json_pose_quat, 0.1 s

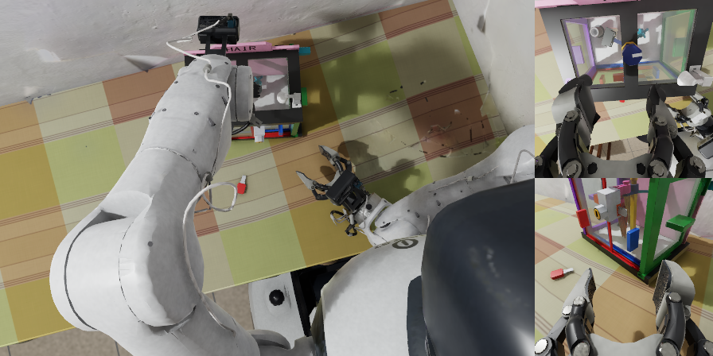R 315 55 92, 82 57 -3, 57 -82 0, 70. L 464 179 270, 28 -9 -96, -25 -97 2, 57. Camera 209 171 1185, 8 -1 -100, -25 -97 -1
{"right": {"position": [0.315, 0.055, 0.092], "rotation": [0.206, -0.685, -0.216, -0.664], "gripper": 0.070}, "left": {"position": [0.464, 0.179, 0.270], "rotation": [0.030, 0.981, -0.125, 0.144], "gripper": 0.057}}

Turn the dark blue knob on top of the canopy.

{"right": {"rotation": [0.206, -0.686, -0.216, -0.664]}, "left": {"position": [0.441, 0.194, 0.268], "rotation": [0.046, 0.966, -0.150, 0.207], "gripper": 0.065}}
